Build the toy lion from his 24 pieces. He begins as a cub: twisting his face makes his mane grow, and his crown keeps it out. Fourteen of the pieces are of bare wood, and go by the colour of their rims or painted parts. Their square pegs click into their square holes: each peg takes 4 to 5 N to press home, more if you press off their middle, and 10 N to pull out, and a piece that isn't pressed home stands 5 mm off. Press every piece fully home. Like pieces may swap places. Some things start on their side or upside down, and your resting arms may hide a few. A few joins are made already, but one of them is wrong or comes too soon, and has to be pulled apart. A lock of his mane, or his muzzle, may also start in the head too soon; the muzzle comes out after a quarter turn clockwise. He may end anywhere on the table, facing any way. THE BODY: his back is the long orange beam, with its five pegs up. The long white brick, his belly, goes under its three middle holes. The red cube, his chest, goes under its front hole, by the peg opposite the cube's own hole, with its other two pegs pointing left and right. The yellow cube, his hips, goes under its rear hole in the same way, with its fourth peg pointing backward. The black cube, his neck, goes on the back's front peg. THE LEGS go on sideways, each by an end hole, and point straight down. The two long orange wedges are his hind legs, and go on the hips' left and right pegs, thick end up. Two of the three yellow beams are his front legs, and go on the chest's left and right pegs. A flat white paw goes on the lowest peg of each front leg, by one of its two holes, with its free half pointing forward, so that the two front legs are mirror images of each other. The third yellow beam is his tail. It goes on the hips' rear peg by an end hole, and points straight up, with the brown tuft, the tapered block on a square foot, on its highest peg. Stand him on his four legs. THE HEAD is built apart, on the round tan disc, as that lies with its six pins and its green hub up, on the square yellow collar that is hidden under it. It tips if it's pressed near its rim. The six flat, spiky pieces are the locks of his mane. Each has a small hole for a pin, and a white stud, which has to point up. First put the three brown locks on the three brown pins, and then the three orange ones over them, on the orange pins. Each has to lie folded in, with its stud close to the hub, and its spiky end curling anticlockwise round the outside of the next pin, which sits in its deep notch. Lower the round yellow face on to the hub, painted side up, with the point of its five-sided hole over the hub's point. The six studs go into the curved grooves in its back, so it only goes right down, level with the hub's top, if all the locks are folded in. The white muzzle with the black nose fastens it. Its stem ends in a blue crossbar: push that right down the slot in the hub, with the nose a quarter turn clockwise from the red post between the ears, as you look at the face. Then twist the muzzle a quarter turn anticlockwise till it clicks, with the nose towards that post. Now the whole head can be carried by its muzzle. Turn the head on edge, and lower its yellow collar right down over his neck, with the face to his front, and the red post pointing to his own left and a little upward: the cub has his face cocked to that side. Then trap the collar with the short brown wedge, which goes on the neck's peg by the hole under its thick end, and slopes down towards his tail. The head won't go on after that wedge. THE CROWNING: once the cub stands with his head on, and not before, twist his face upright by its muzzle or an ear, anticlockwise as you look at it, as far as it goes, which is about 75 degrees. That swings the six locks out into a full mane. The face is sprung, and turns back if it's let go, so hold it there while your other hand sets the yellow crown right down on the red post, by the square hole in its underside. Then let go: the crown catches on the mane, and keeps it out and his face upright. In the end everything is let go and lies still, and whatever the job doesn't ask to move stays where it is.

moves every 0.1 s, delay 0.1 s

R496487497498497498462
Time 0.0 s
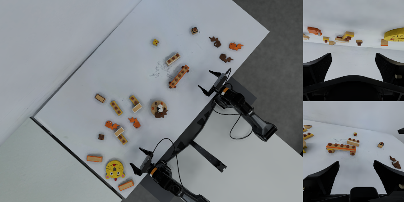C587 R572813299433546558560487579100 L471814183427541554446512417100

R492474494495494497462
R486464491493490494476
R481461490491488493495
R476466490490487491500
R472470489489485490500
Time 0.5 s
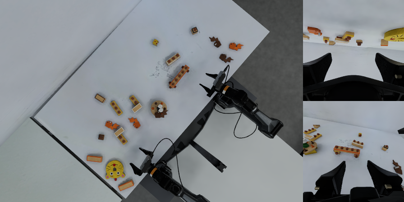C587 R568803296431555546550490586062 L471814183427541554446512417100

R468473488490485489500
R465475487490485488500
R463479487491487488500
R462483489493488487500
R471489492496491490500
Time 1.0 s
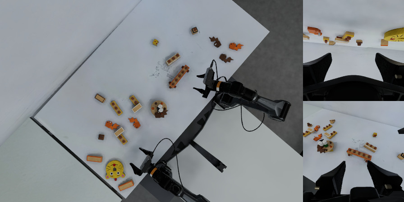C587 R555793289433572521528498596062 L471814183427541554446512417100

R470493490497492490500
R467495487497491490500
R468496488497492491500
R467499486498492491500
R466503483498491490500
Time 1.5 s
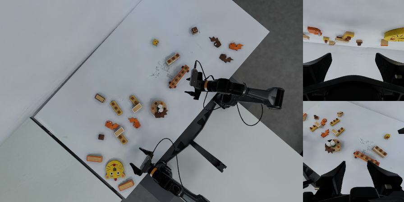C587 R543791283443582508515501599062 L471814183427541554446512417100

R465504482498492490500
R466507480499492490500
R466509478500492490500
R468510477500492491500
R469512476501493491500
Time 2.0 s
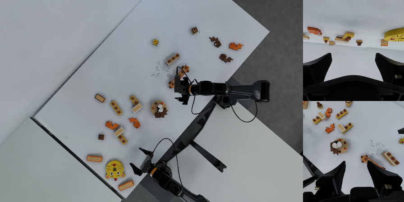C587 R529796274456590499503502600062 L471814183427541554446512417100

R471514474501493491500
R472514474501493491500
R475516474502494492500
R479515476502494493500
R482514479502495494500
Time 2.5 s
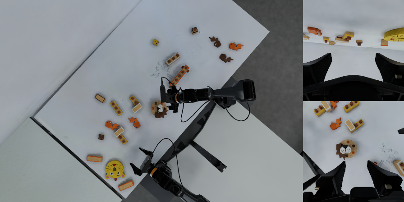C587 R519803262469595496492502600062 L471814183427541554446512417100

R485511483502496495500
R488509487501497497500
R491508490501498498500
R492506493501499498500
R492505494
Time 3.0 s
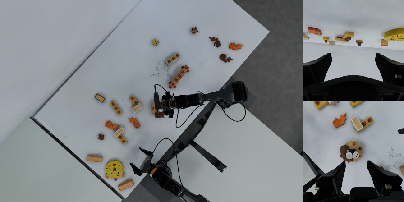C587 R515808255475597495487502599062 L471814183427541554446512417100

R493504495501499499500
R494504495
R494504495502498499500
R494503495
R494501498
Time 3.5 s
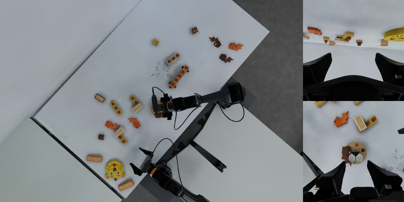C587 R513811253477597495485501599062 L471814183427541554446512417100

R496500500
R497499501
R497498501
R497498501
R497498501
R497499501
R497499501
R498499501
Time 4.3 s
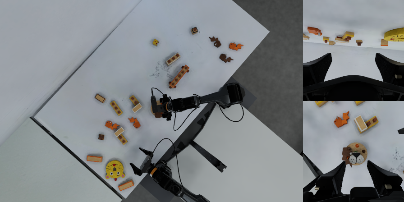C587 R513811252478597496485501599062 L471814183427541554446512417100

hold
hold
hold
hold
hold
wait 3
